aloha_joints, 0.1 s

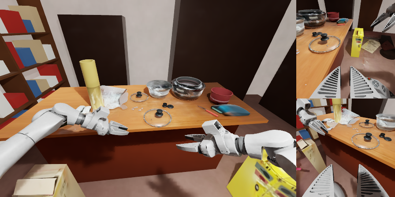R joints -97 -34 19 -145 15 -59 45, 299 -158 118, 56 56 -61, 71 -71 0, 73. L joints 58 50 14 -92 -19 19 -67, 404 153 85, 26 -77 -58, -95 -32 0, 26. Base. Camera -108 25 609, 86 0 -51, 0 -100 1
[1.005, 0.872, 0.238, -1.613, -0.333, 0.337, -1.173, 0.22, -1.693, -0.598, 0.325, -2.537, 0.260, -1.024, 0.790, 0.61, 0.000, 0.000, 0.000]

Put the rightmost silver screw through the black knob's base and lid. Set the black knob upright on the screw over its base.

[1.004, 0.872, 0.238, -1.612, -0.333, 0.337, -1.173, 0.22, -1.693, -0.598, 0.324, -2.537, 0.259, -1.025, 0.790, 0.61, 0.010, 0.001, 0.000]
